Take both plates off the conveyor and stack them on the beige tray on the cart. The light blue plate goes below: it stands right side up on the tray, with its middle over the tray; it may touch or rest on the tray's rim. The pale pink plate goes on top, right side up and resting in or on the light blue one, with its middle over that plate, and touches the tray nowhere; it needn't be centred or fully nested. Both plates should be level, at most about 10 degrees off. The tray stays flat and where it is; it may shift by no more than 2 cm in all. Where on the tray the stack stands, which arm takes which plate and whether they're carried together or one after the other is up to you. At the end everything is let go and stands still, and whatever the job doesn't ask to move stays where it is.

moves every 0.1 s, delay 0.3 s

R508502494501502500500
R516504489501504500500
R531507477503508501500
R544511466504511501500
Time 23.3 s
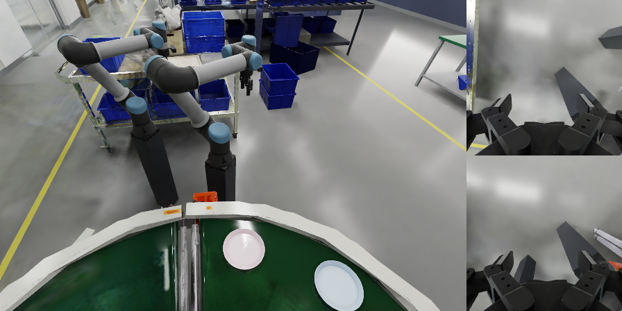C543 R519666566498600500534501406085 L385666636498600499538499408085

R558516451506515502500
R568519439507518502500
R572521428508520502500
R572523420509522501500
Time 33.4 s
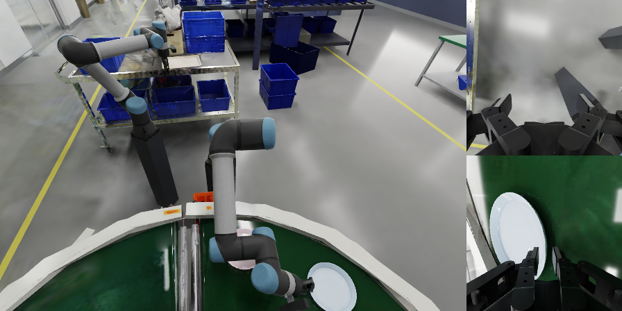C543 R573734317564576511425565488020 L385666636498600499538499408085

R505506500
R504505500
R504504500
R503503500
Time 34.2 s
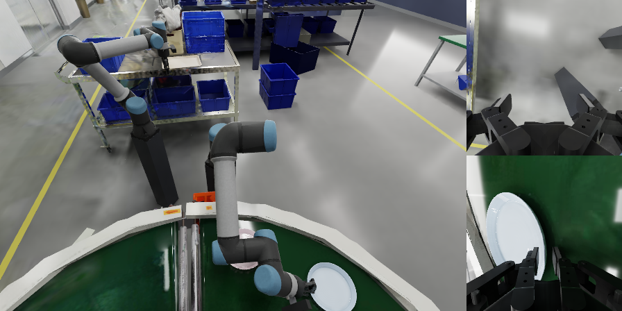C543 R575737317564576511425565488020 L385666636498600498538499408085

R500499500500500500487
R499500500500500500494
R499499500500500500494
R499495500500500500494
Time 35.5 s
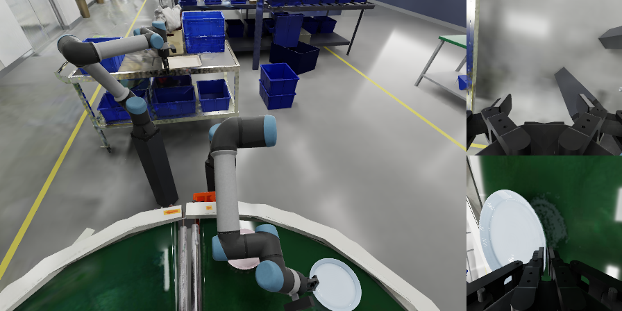C543 R576726318564576511425565488006 L385666636498600498538499408085

R504464609500477500494
R504471615500476500494
R504474618500476500494
R503476619500475500494
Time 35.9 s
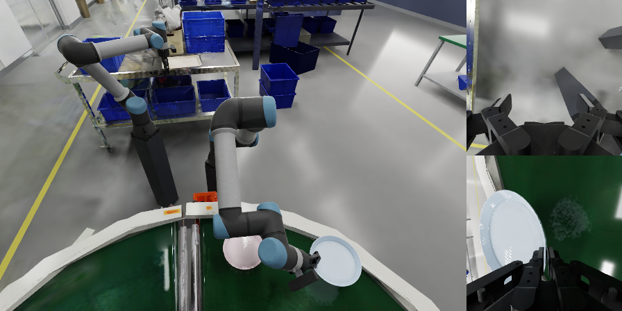C543 R576712335563576518427565479006 L385666636498600498538499408085

R503477619500475500494
R503477619500475500494
R503478620500475500494
R503478620500475500494
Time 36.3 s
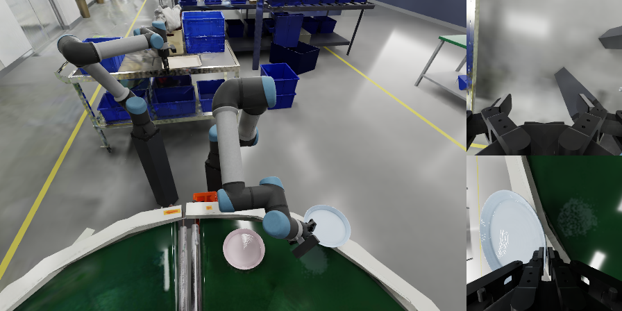C543 R577705362558576530433565465006 L385666636498600498538499408085

R503478620500475500494
R502478620500475500494
R502479619500475500494
R502479619500475500494
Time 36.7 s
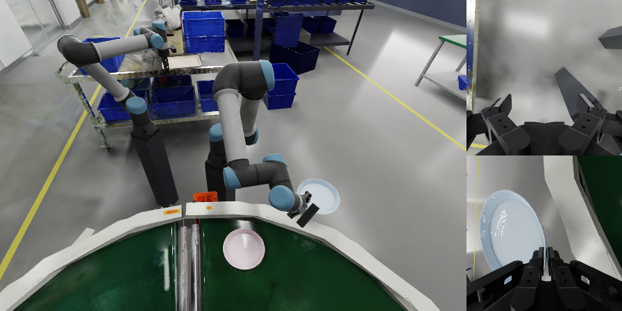C543 R578700390550576542441565452006 L385666636498600498538499408085

R501479619500476500494 L506498498499498499500
R501479619500476500494 L512497496498496499500
R499479619500476500494 L525494492495492498494
R497479619500475500494 L537491489493488497494
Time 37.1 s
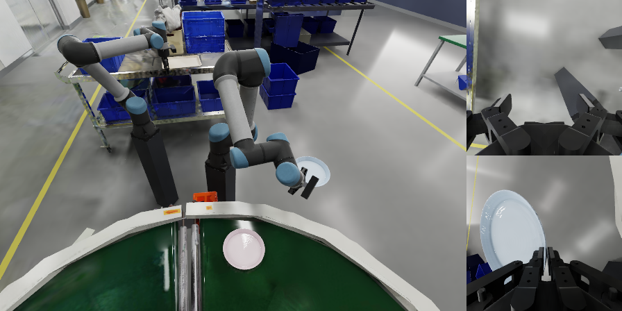C543 R579695419541576551453565441006 L385666636498600498538499408085

R494479619500475500494 L550487485491484495489
R492479619500475500494 L560484482489481493489
R489479618500475500494 L567482479488479492488
R487479618500475500494 L572481478488478491489
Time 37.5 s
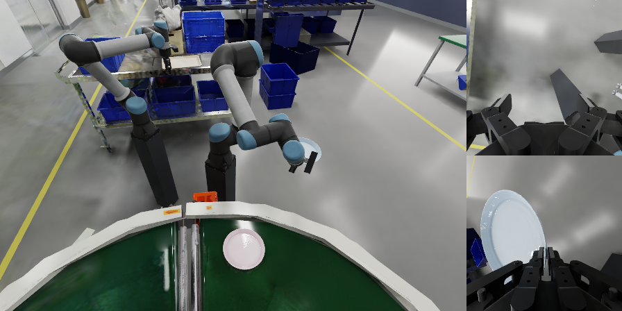C543 R579689447530576558465566433006 L390665635500600495544496410082

R484479617500475500494 L574481477488477490488
R481479617500475500494 L575481477488477490489
R478479616500475501494 L575480477489477489489
R475478616500475501494 L576480477489477489489
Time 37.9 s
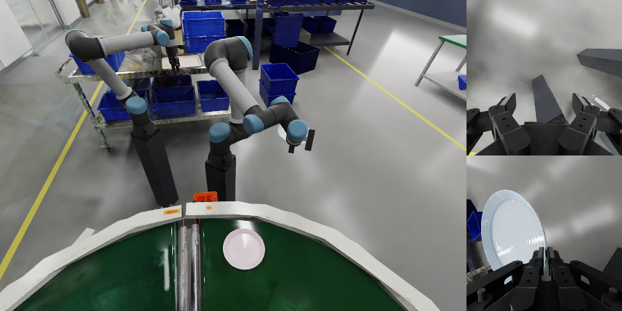C543 R577684475517575563480566427006 L404662630507599486557485420071

R471478615500475500494 L576480478490477488489
R468478614500476500494 L576480478490476488489
R464478612500476500494 L576480478491476487488
R461478611500476500494 L576479477491476487489
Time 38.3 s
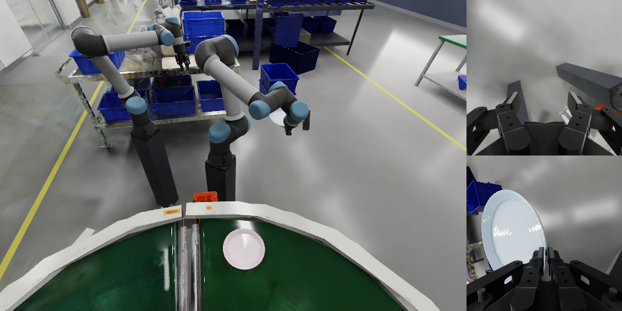C543 R573679503503576565496565425006 L422658625519596480570472434060

R456478609500476500494 L576479477492477486488
R453478608500475500494 L575480477493477486489
R449477606500475500494 L575481477493477485488
R447477604500475500494 L574481477494477485489
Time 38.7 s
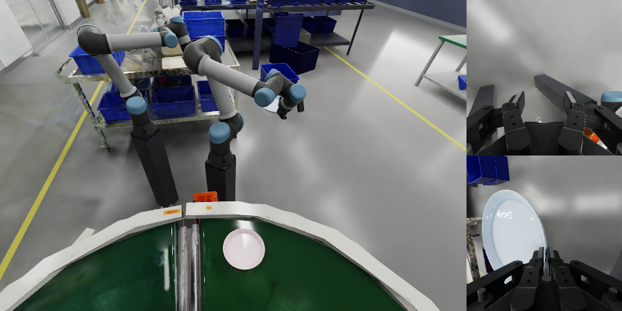C543 R565673530490576565511565425006 L440653620533592478578460452049

R442476602500475500494 L574482477495477485488
R439476600501476500494 L574482477495477485489
R440478590501480500494 L569483479496478486488
R442480582501483500494 L564484481497480487489
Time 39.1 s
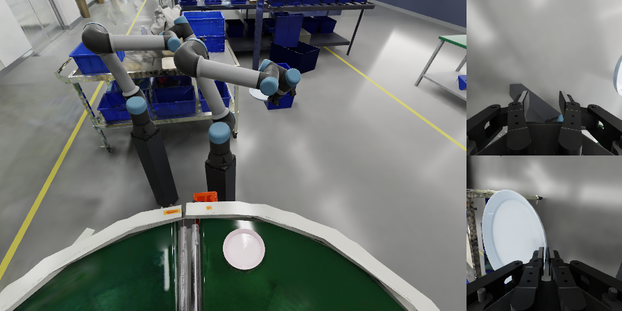C543 R554668555476576561526565429006 L458648615548586482580448470038

R452484565500489500494 L551487484498486490494
R461487551500493500494 L541490487499491494494
R473492533500496500494 L527493491499495496500
R484495520 L517495494500498498500
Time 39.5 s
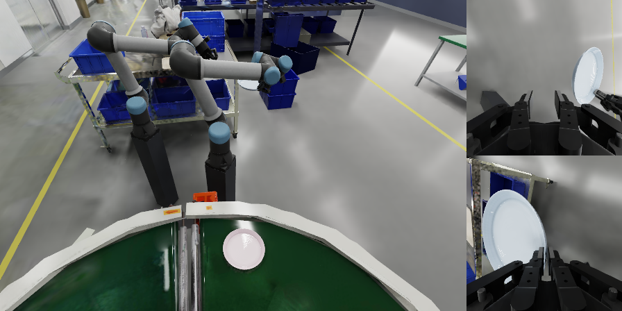C543 R539663578466575556538566435006 L475644610561579489578439486027

R491497511 L510497497
R496498505 L506498498
R498498503 L504498499
L503498499
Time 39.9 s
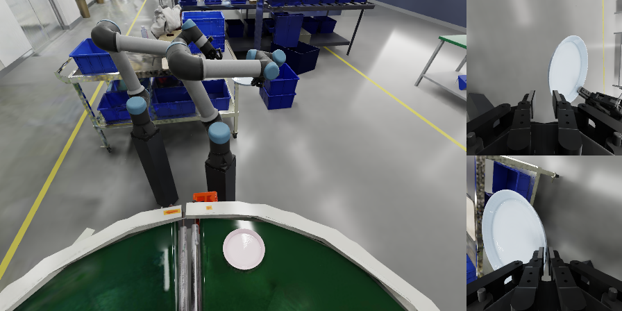C543 R532661587463575555541566437006 L482643608564576492576436491024

L502498499
L501498500
hold
hold
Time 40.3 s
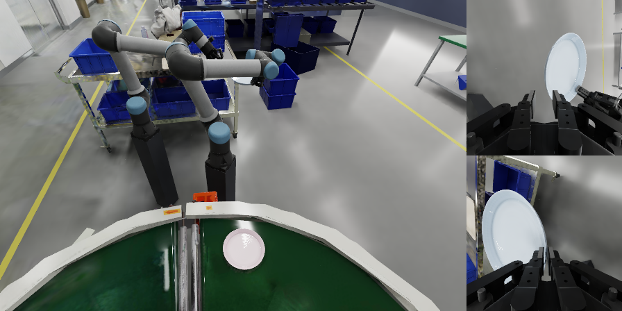C543 R531661588463575555541566437006 L483642608564576492576435491024

hold
hold
hold
L509511503500499502500
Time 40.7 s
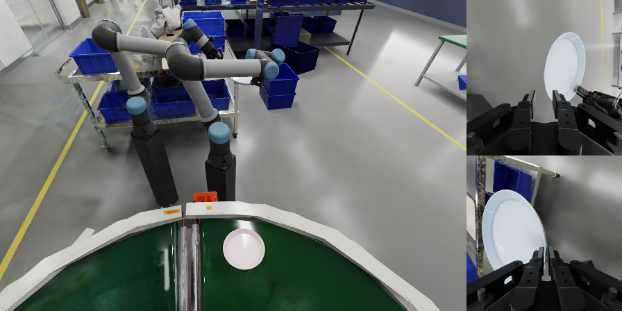C543 R531660588463575555541566437006 L484642608565576492575435491024

L519520505501499504500
L528530507502499506500
L534536508502500507500
L533535506502500507500
L529533504502500506500
L523527502502500504500
L518522500
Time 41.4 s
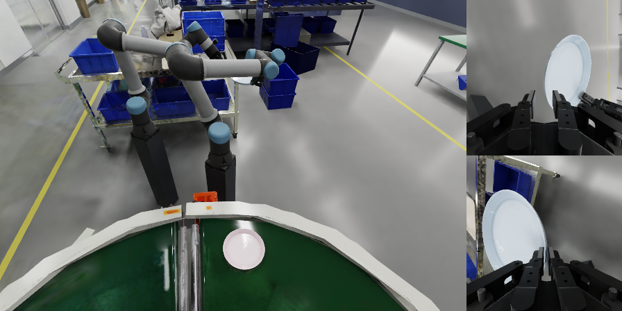C543 R531660588463575555541566437006 L489648609561579494578438491024

L513517500
L510512499
L506508499
L504505499
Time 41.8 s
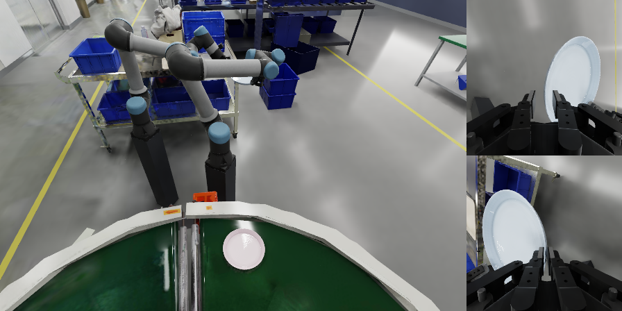C543 R531660588463575555541566437006 L495655610558581495581442490024

L502503499
L501502499
hold
hold
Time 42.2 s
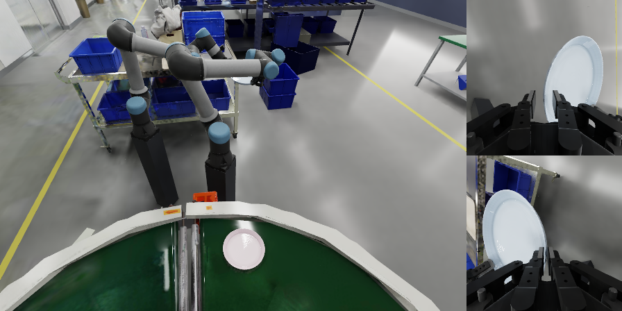C543 R531660588463575555541566437006 L497657610558581495581442490024

L500501500500500500476
L500501501500500500476
L500501501500500500476
hold
L499501501500500500490
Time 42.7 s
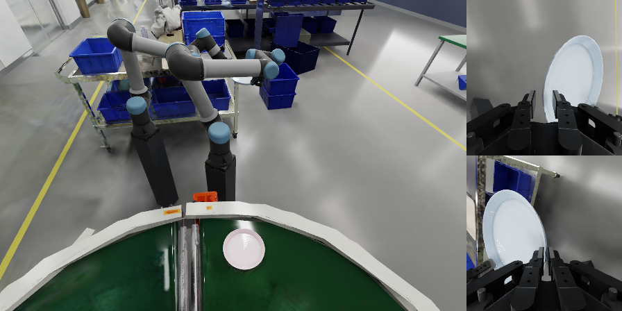C543 R531660588463575555541566437006 L497657610558581495581442489024

L499500501500500500494
L499500501500500500494
L499500501500500500494
L500499501
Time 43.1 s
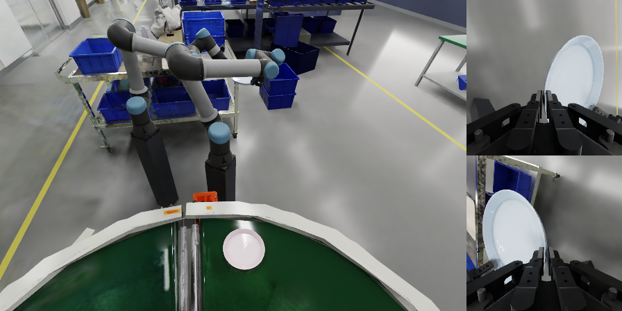C543 R531660588463575555541566437006 L497657610558581495581442489006

R500500500500500500514
R500500499500500500506
R500500499500500500514
R500500499500500500514
R503496496500500500516
R505492493500500500508
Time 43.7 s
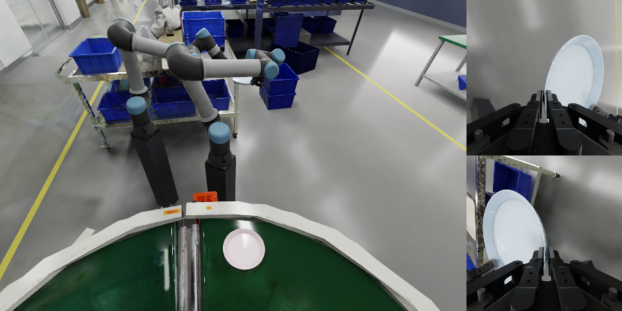C543 R531660588463575555541566437006 L497658610558581495581442489006

R513481482500500500509 L497500503
R520471472 L495501507500498500494
R537473451500501499500 L488503516500496500494
R552478434500502499500 L482504524499494500494
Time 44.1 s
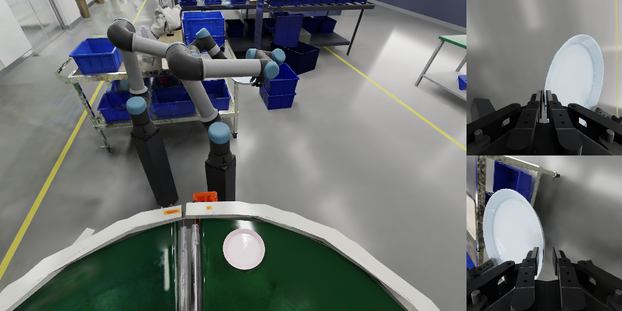C543 R531660587463575555541566437020 L497657610558581495581442489006

R564492420500507499500 L472507537499492499494
R572506412500511500500 L465508547499490499494
R575516407500514500500 L457510558500487499494
R575523405500516500500 L450512566500485499494
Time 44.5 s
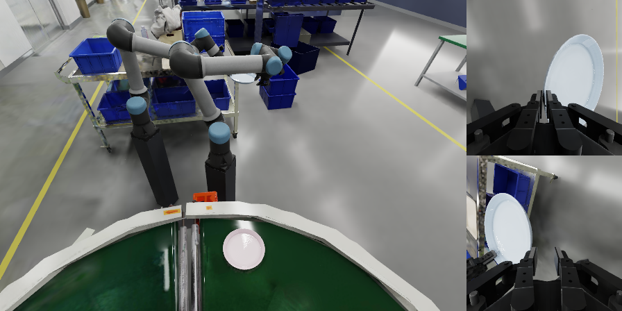C543 R539654577464575555541566437024 L495658614558582497581442492006

R570527400500517500500 L446513571500484499494
R566529397500518500500 L443514575500483499494
R557531391500518500500 L442514576500483498494
R549532388500518500500 L442514577500483498494
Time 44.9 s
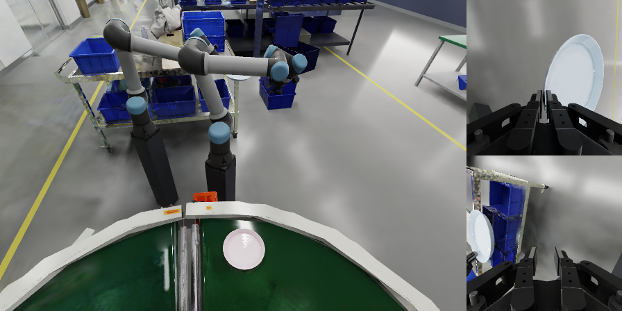C543 R557657556470575558534566433024 L485660627558581502581442500006

R538532384500518500500 L441514577500483498494
R530532381500518500500 L441514577500483498494
R519532379500518500500 L441515578500483499494
R511533378500518500500 L442516578500482499494
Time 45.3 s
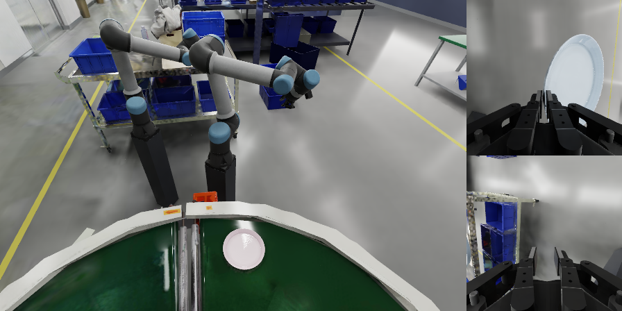C543 R572664531479576562524565428024 L472664646558581511580441512006

R498533378500518501500 L442516578500482499494
R489533379500518501500 L442517578500482499494
R477533381500518501500 L442517578500483499494
R469533383501519500500 L442516578500483499494
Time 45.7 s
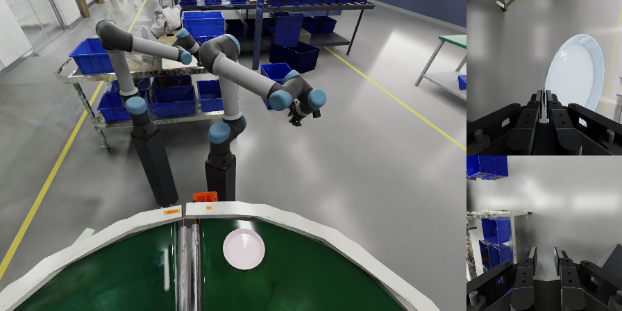C543 R579671502489576564513565425024 L457667665557580520576440523006

R460534386501519500500 L442515578501483499494
R453534388501519500500 L442515578501483499494
R447534390500518500500 L443514578501483499494
R443533392500518500500 L443514579501483499494
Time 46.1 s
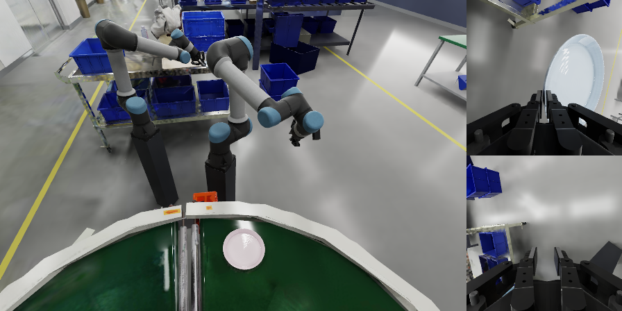C543 R575678473499576565501565424024 L443671684554580528572440535006

R438533394500518500500 L443514579501483498494
R435533396500518500500 L443515579501482498494
R432532397500518500500 L442515579501482498494
R430532398500518500500 L442515579501482499494
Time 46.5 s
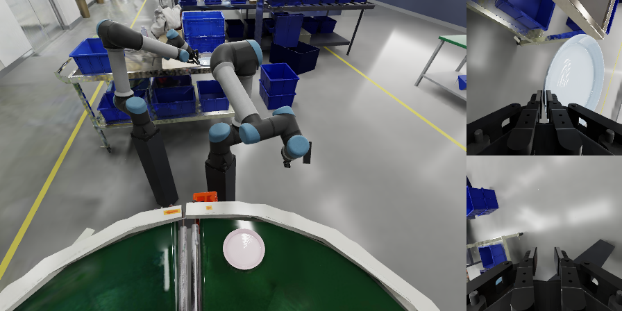C543 R564686446509576565490565425024 L429674703549579536566439544006

R429531399500518500500 L442515579501482499494
R427531400500518500500 L442515579501482499494
R427531400500518500500 L442515579501482499494
R426531401500518500500 L442515579501483499494
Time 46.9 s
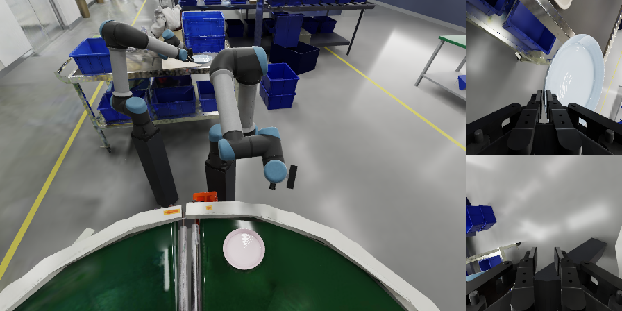C543 R548693421519576563478565427024 L415678722544578544558438553006

R426532401500518500500 L442515580501483499494
R425532401500518500500 L442515580501483499494
R426535400500518500500 L442515579501482499494
R427537400500519500500 L442515579501482499494
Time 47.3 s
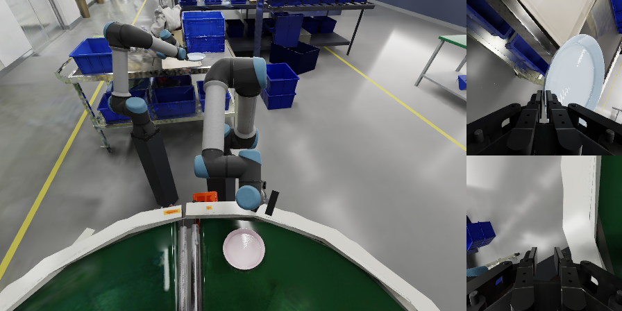C543 R531700397528576559468565432024 L401681741538578550549437561006

R430542401500519500500 L442516579501482499494
R432546401500519500500 L442516579501482499494
R440547409500516500500 L447515573501485499494
R446547416500513500500 L451514567500487499494
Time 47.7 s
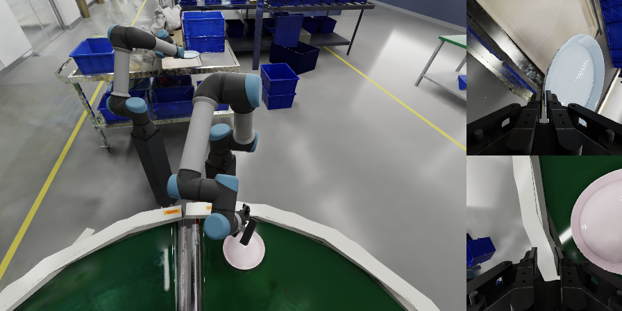C543 R512709370538576553457565438024 L385685762529577557538436567006

R458541433500509500500 L460512554500491500494
R467534447500506500500 L469510543500494500494
R478524465500503500500 L479507528
R487516478 L488505517
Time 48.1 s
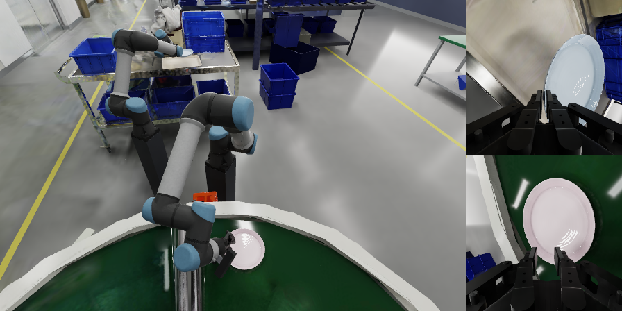C543 R500718351543576549450565443024 L373688778523576560529435570006

R493510488 L494504509
R497506494 L498503504
R498504497 L500502502
R499503498
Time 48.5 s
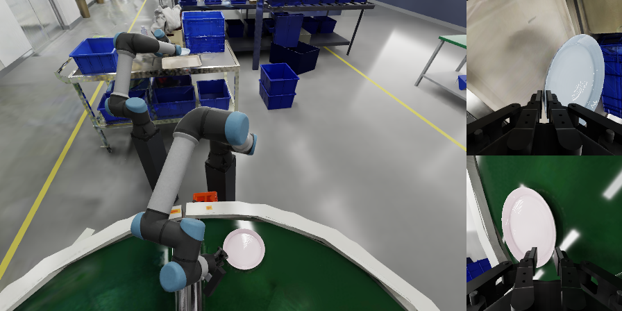C543 R494725341545576547448565445024 L367690786521576561526435571006

R499503499
hold
hold
hold
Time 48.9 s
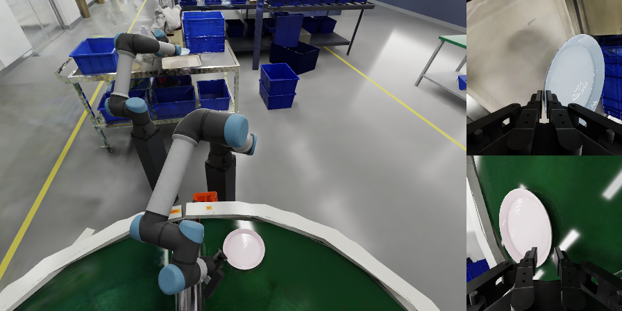C543 R493725340545576547448565445024 L367690787520576561526435572006

hold
hold
hold
R508512501 L502514507
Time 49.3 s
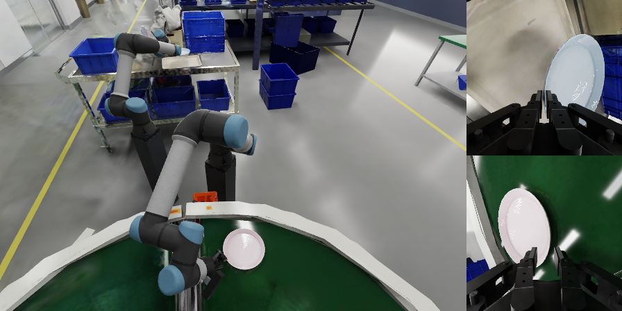C543 R493726340545576547448565445024 L367690787521576561526435572006

R515524502 L503528515
R519530505 L504543521500501501494
R521533507 L504552524
R519528509 L503551520
R516523509 L502546514
R512517508 L501537509
R509513507 L500529505
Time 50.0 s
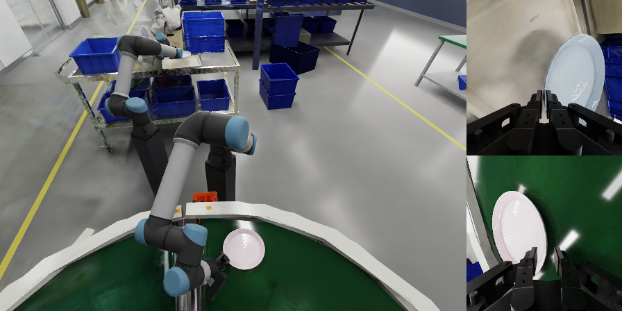C543 R496732340545576547447565445024 L368699791521577561527436572006

R507509505 L500520503
R505506504 L500514502
R504504503 L499509502
R504502503 L499506501
